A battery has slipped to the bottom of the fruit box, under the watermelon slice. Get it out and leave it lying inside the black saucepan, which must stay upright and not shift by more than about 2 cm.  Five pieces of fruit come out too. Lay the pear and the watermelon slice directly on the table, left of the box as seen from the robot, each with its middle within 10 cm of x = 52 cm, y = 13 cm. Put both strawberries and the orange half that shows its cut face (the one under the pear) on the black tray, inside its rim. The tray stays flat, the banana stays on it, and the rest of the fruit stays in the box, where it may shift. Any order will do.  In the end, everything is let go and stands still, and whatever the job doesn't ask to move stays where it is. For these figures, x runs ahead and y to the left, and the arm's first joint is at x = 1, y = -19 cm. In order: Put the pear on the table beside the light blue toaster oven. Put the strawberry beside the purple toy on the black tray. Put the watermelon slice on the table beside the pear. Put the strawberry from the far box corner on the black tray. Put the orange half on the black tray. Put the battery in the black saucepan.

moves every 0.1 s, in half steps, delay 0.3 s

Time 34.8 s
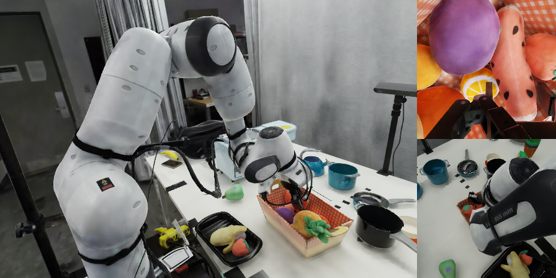C519 R569636428534591523526468591056e490494377

R500504502500500500460
R500504500500500500465
R500506500500500500467
R493484495500500500467
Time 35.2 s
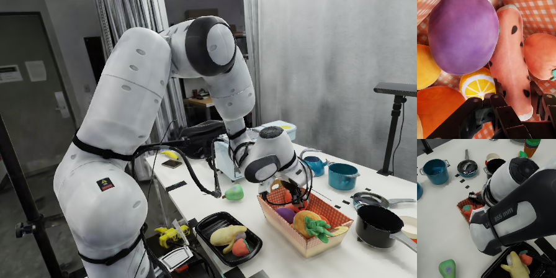C519 R569636428534591523526468591035e490494377

R484460491500500500467
R475428484
R468398479
R461362476
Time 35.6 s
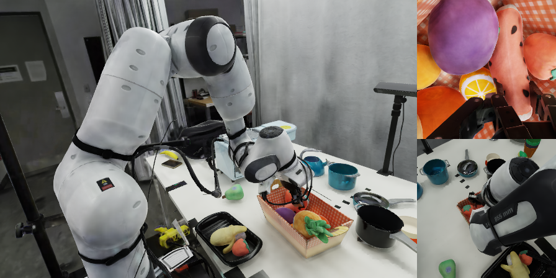C519 R569635428534591523526468591033e489493377

R453334478
R442340496501498504490
R431354514501494506490
R424398538497468517490
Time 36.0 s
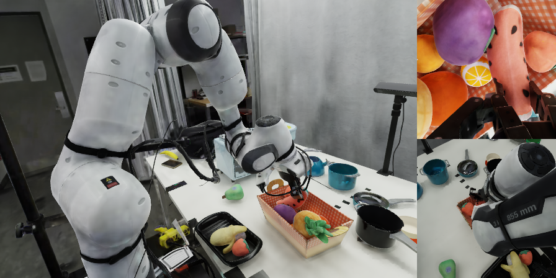C519 R567623426534591522525468591033e481485373

R424434552490444524490
R432466571485424529490
R443482590483414529490
R450496608483410529490
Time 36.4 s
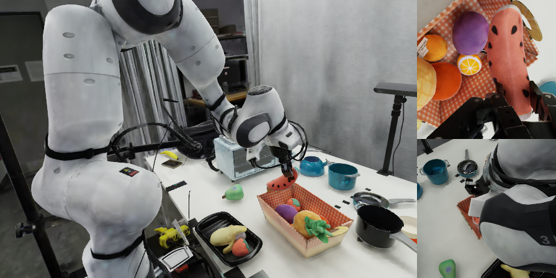C519 R557604429528593524518471594033e467474366

R453508624485410529490
R456524630485408529490
R461538631483408531490
R469554623483408531490
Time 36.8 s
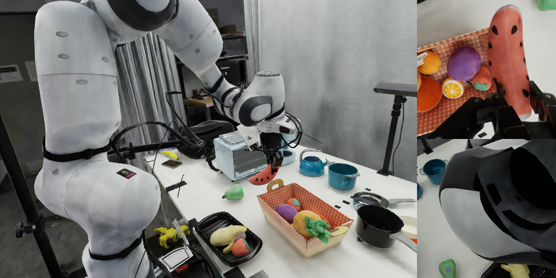C519 R544601438501598520482480596033e466474364

R480564613483408531490
R491588599486430523490
R500608589491450516490
R506632570495472507490
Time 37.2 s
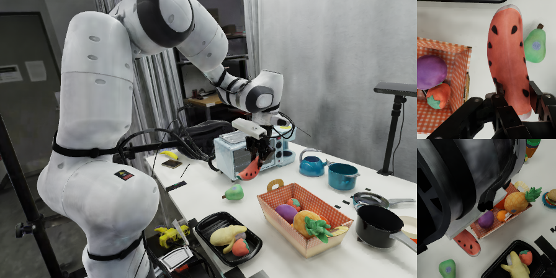C519 R532603453477597506443482580033e472481375

R512646553498484502490
R517638536500492500490
R522624531502494498490
R523596528
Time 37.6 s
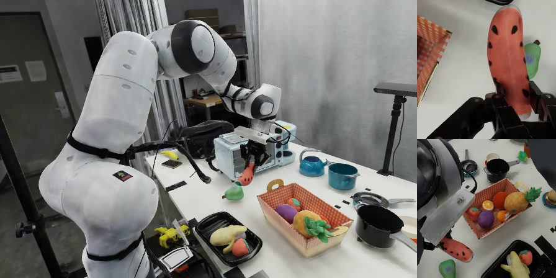C519 R528617463468595495427479565033e479495388

R521572529506498497490
R521556529506498497490
R519548527506498497490
R517536527506498497490
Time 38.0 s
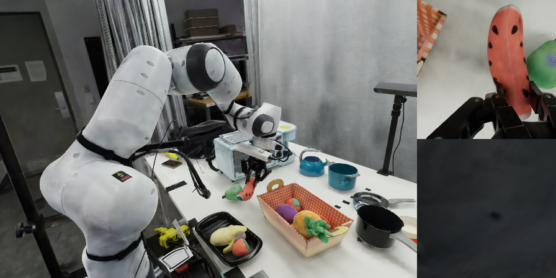C519 R528634463467594492426479564033e484505394

R515528526506498497490
R515520526505498495490
R514516524505500495490
R514514524506500497490
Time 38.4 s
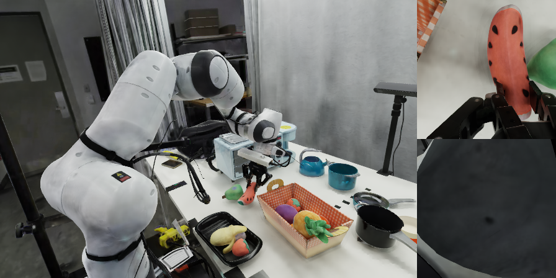C519 R528639464467594492426479564033e485508395

R514514522506500497490
R509514519
R506512513
R503508508
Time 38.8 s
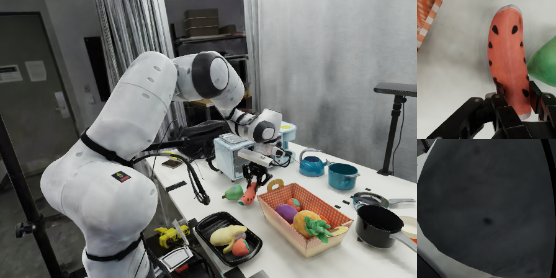C519 R529640465468594493425480563033e485509395

R501502504
hold
R498496502
R498496500
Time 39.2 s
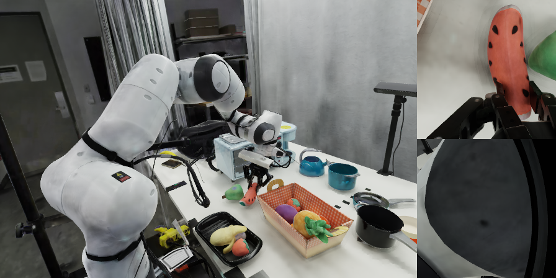C519 R530642466469595494425480563033e486511396

R496496499
R496498499
R497498496
R497498496
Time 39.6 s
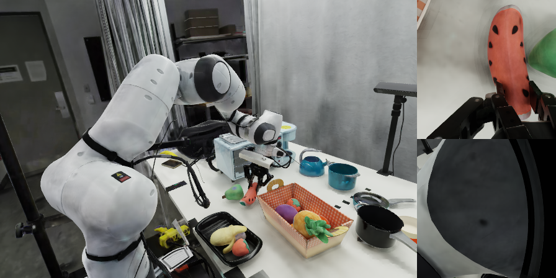C519 R531642467469595494425479563033e486511396

R497498496
R497498496
R497498496
R497498496
R497498496
R497498496
R497498496
R497498496
R497496496498500500523
R497496496498500500523
R497496496500500500523
R500496498500500500517
R500474498500500500508
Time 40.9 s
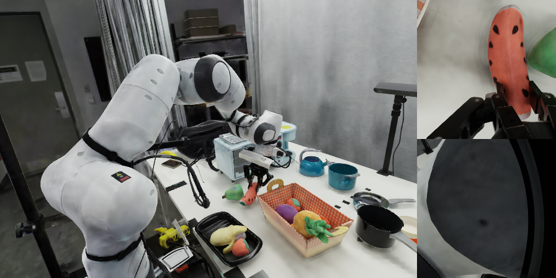C519 R530642467468595494425479563036e486511396

R500454498
R501412496
R503378491
R514360475
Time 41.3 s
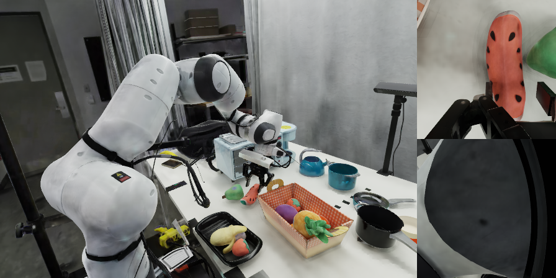C519 R530641467468595494425479563056e486510396

R525354457
R543384433506486475508
R555416419514472455508
R563456399522458439506
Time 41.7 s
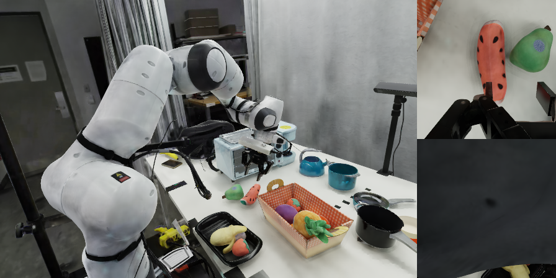C519 R531624468467594496425476562056e484502391

R563480387526450432500
R566498372528448430500
R569506366528448430500
R568512368519464450500
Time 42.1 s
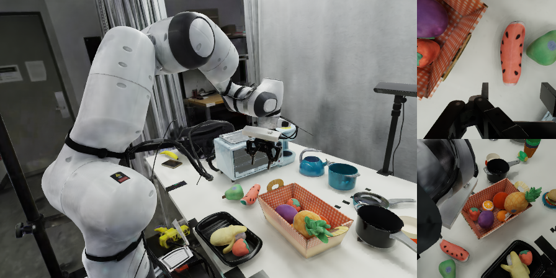C519 R541611459486599502415487551064e479489382

R567516374509478470500
R558512406503488485500
R551506442503492491500
R533498480505494493500
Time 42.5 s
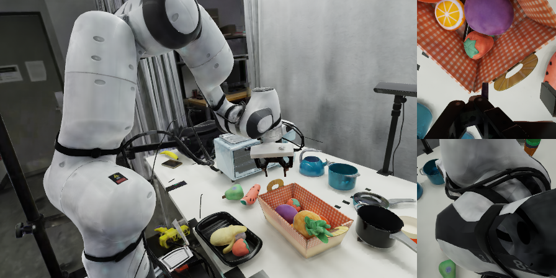C519 R551614441513598514406508532064e475480372

R517494505505496495500
R509494517505496495500
R507492517503496495500
R511492514503498495500
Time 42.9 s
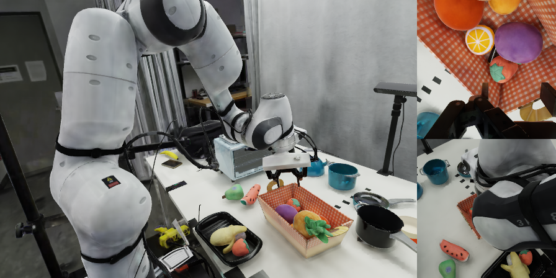C519 R558617428516598514405512529064e477479368

R512492512
R512494510
R508496509
R505498505
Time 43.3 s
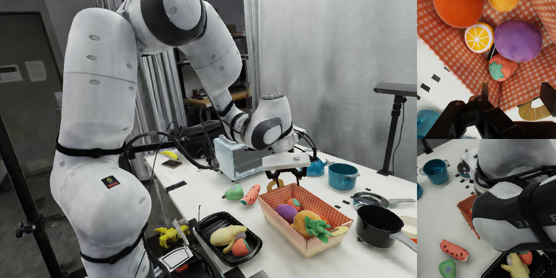C519 R558616429517597515405512528064e477479368

R505500505
R505500503
R505500503
R503500504
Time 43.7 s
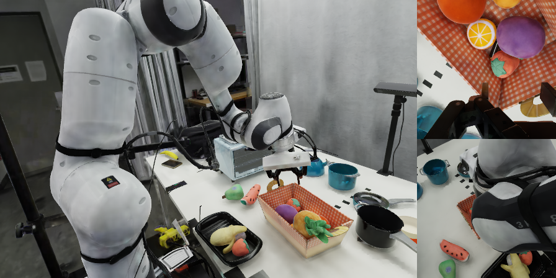C519 R558616430518597516405513528064e477479368

hold
hold
hold
hold
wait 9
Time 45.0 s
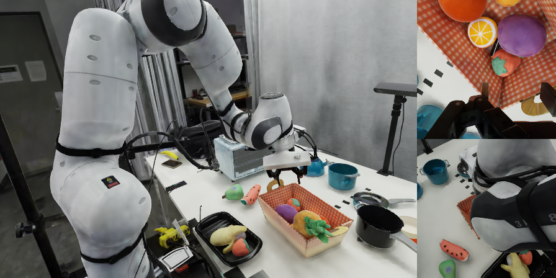C519 R559616431518597516405513528064e477479368

hold
R504520499501506506500
R508538501502510510500
R514572501501518516500
R523600502500524520500
R525612506499522518500
R524614512500518512500
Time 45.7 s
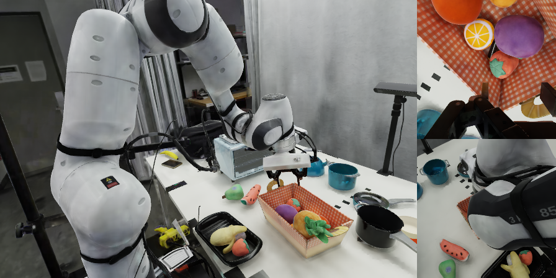C519 R558618431515597516405510531064e479481369

R521600516501512508500
R516584520500508502500
R515562518
R515548516502504498500
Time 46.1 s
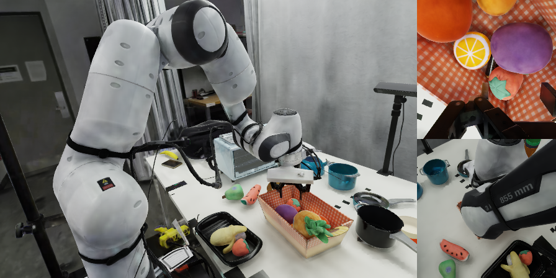C519 R560633430508599514408502539064e487489374

R515540514503504495500
R514538508503504495500
R513528502501504496500
R510522498
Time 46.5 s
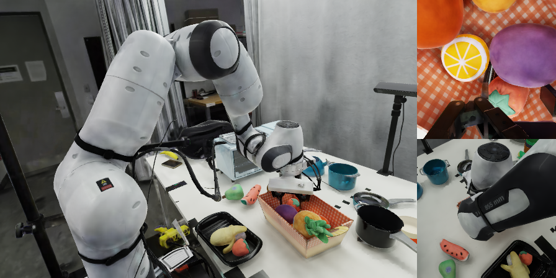C519 R561642433506599514408500540064e492496378

R509514494
R507510493
R506508491
R506508491
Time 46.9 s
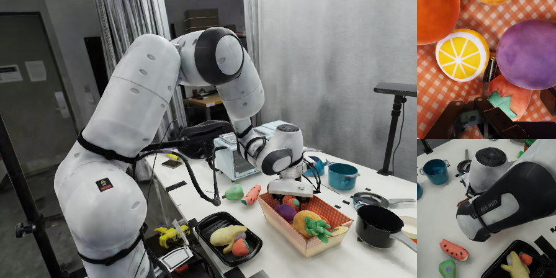C519 R561645435506599514408500540064e494499379

R504508491
R503506493
R499502494
R497500496
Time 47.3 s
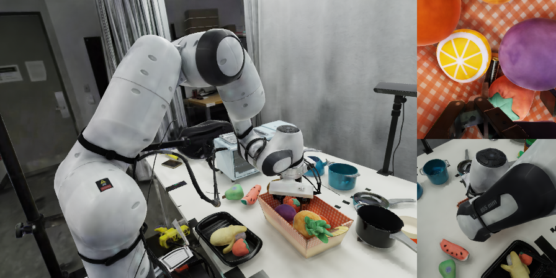C519 R562646434507599515409500541064e494499379

R497500496
R497498496
R497498496
R497498496
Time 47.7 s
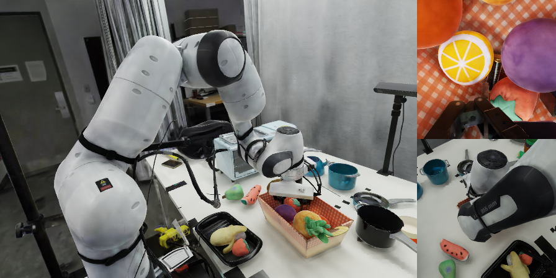C519 R563647434508599515409501542064e494500379

R497498496
R497498496
R497498496
R497498496
R497498496
R498498498
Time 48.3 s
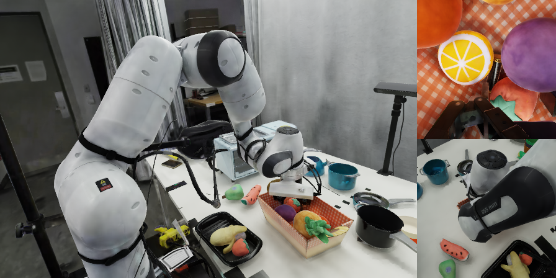C519 R562647434508599514409501542064e494500379

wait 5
R500496500500500500460
R500498500500500500460
R500498500500500500460
R500500500500500500460
R500500500500500500460
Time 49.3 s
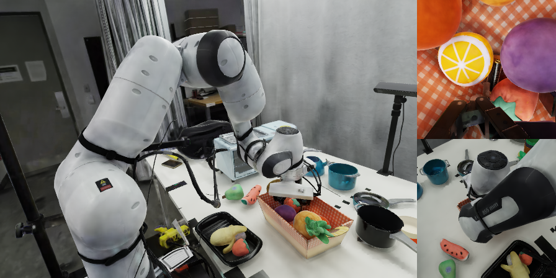C519 R562647434508599514409501541057e494500379

R502500502500500500460
R502500502502500500460
hold
R502476498
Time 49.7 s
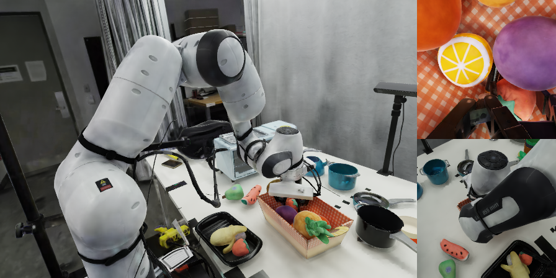C519 R562647433508599514409501541046e494499379

R499454496
R499422492
R494398489
R487368484
R484346479
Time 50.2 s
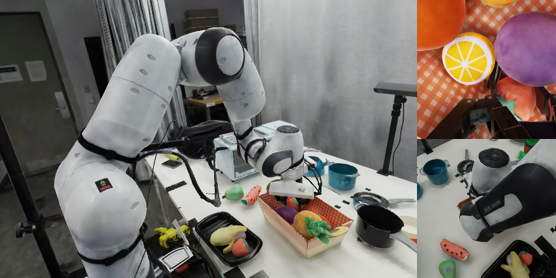C519 R563644433509599515409502542046e493498378

R453340476497504505490
R422344473495508505490
R371390474493516507490
R333434477492522510490
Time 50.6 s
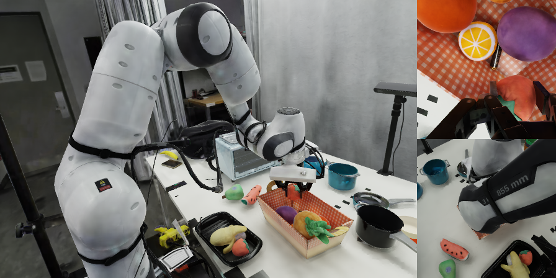C519 R563630432509598516409502541046e488489373

R311478479490526510490
R307502478490526510490
R313512479490528510490
R324510481491528508490
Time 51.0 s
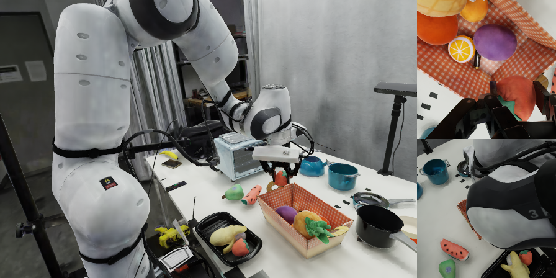C519 R548611429507599512412501548046e473476363

R330514484493528505490
R333518489493528505490
R353542494495526505490
R372564499497524505490
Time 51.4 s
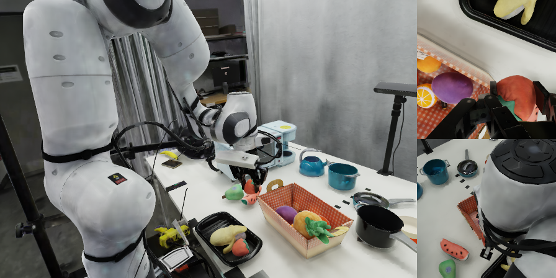C519 R523614426503600505419499558046e463471359

R413590501498516502490
R444612506500510500490
R476614512
R493610518
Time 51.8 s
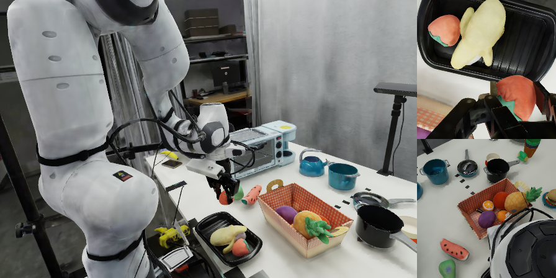C519 R496622423500600500428500569046e458470359

R504590522
R513572526
R518556531
R520548531
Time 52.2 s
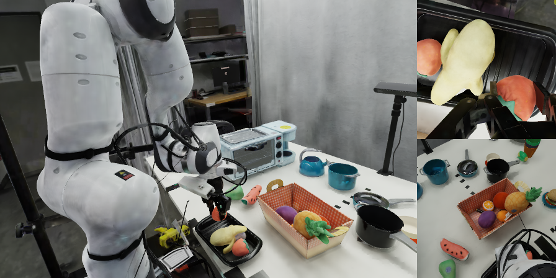C519 R490636420499600500429500571046e463475369

R519534529
R517524527
R517516527
R517510527
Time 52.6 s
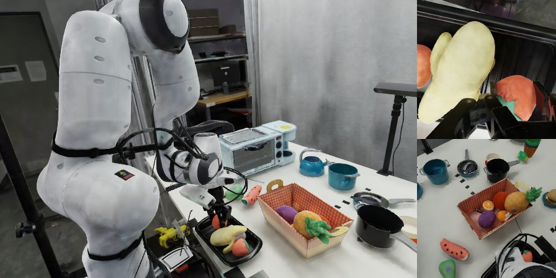C519 R489644420499600500430499571046e467479376

R517508525
R516508523
R514508520
R508508513
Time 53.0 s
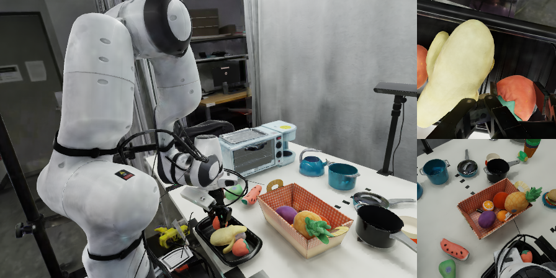C519 R489645421499600500430499571046e468481378

R505506507
hold
hold
R499496496
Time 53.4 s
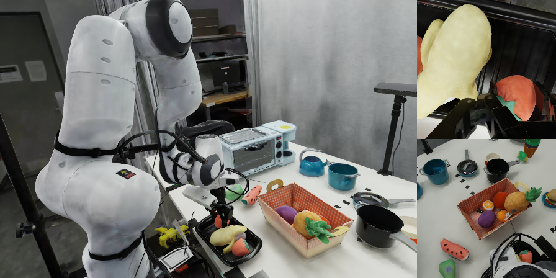C519 R491646424500600500430500571046e468482379

R497496496
R497496496
R497496496
R497496496
R497496496
R497496496
R497496496
R497496496
R497496496
R497496496
R498496498
R498496498
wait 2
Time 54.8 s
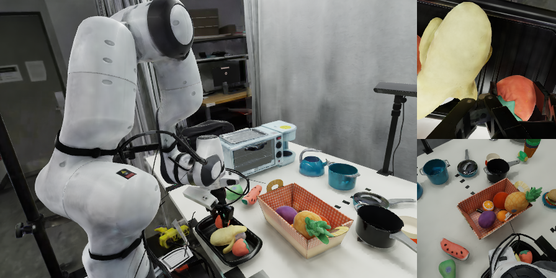C519 R491647424500600500430500571046e468483380

hold
hold
hold
R500500500500500500516
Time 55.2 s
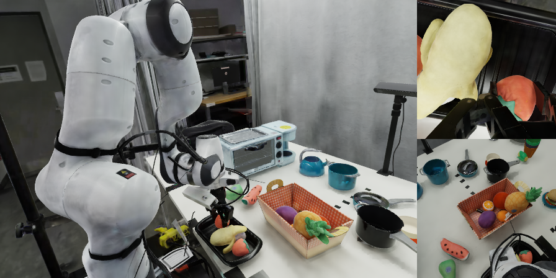C519 R491646424500600500430500571046e468482380

R500500500500500500516
R500500500500500500516
R500498500500500500511
R502476502
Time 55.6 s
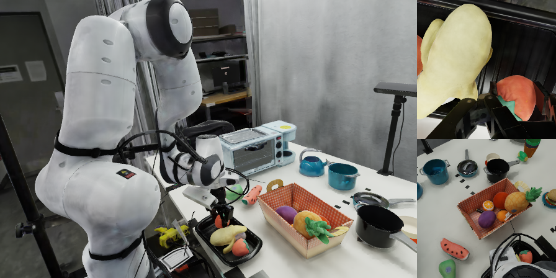C519 R491646424500600500430500571049e468482380

R504452501
R522412500
R540378497
R578374494501528494500
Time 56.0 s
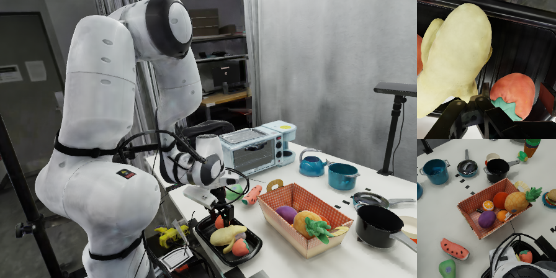C519 R491645424500600500430500571062e467481378

R608380489504556487500
R640412487505578481500
R663442489502586479500
R678466494502588479500
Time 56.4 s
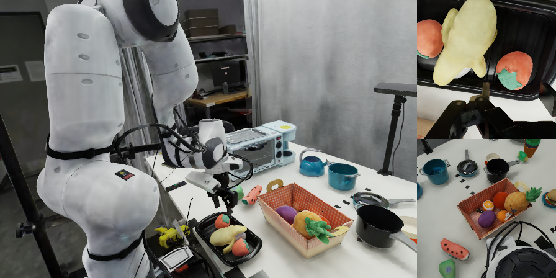C519 R498631425502600500435501576062e463474368

R689480501500590480500
R696488505500590480500
R699494509498588478500
R691500510498582480500
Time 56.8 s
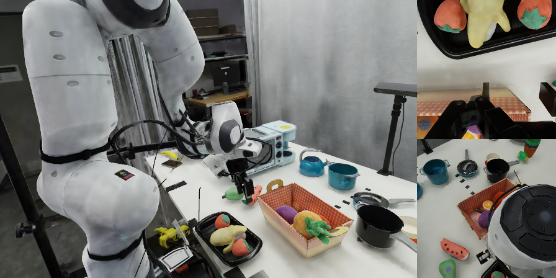C519 R520619422512599500473503596062e463471361

R679504512496578480500
R645510513497560484500
R613514516496546487500
R570518516495526493500
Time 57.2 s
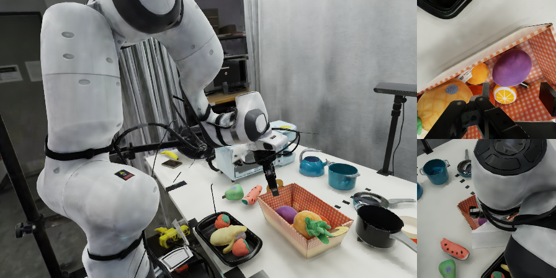C519 R546614421520598495519501598062e468474365

R541520515495514497500
R523518514496506499500
R516516511
R514516510
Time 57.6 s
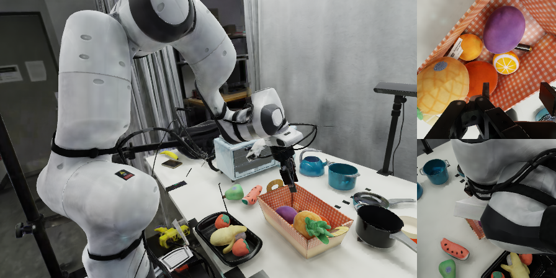C519 R561613421524596490540500591062e472479371

R514516508
R512516508
R507514507
R505508505
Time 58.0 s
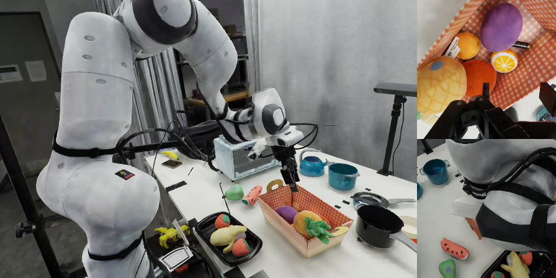C519 R562614421525596489542500591062e473480372

hold
hold
R498494498
R495496497
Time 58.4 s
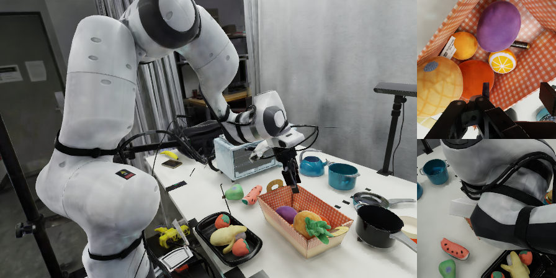C519 R563616423525596487542501591062e474482375

R495496497
R495496497
R495496497
R495496497
R495496497
R495496497
R495496497
R495498497
R495500497
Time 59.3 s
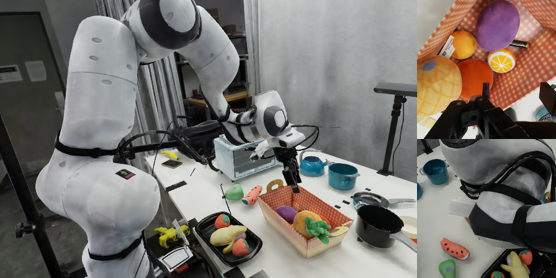C519 R564616423525596487543501590062e474482375

R495502497
hold
hold
hold
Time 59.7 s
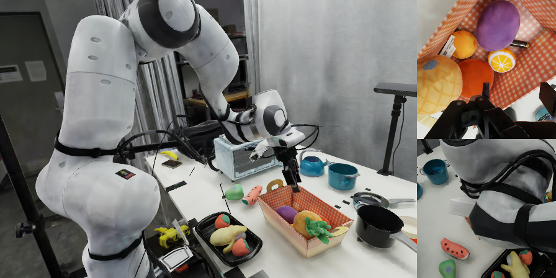C519 R563616422525596487542501591062e474481375

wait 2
R502520502
R502540500504500499500
R506574499506502499500
R509606496506502499500
R517622495
